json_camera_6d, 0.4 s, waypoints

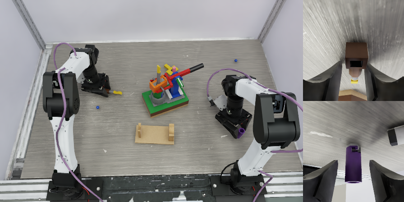R 358 124 995, 17 66 73, 79 -53 30, 52. L -214 -43 1127, 6 52 85, 17 -85 50, 35. Camera 959, -1 -51 -86
{"right": {"position": [0.358, 0.124, 0.995], "rotation": [-0.584, -0.531, 0.614, 0.795, -0.529, 0.298], "gripper": 0.052}, "left": {"position": [-0.214, -0.043, 1.127], "rotation": [-0.984, -0.113, 0.135, 0.166, -0.849, 0.502], "gripper": 0.035}}

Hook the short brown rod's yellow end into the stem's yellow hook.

{"right": {"position": [0.357, 0.124, 0.995], "rotation": [-0.582, -0.532, 0.615, 0.797, -0.525, 0.299], "gripper": 0.048}, "left": {"position": [-0.214, -0.042, 1.126], "rotation": [-0.985, -0.111, 0.135, 0.165, -0.847, 0.505], "gripper": 0.033}}
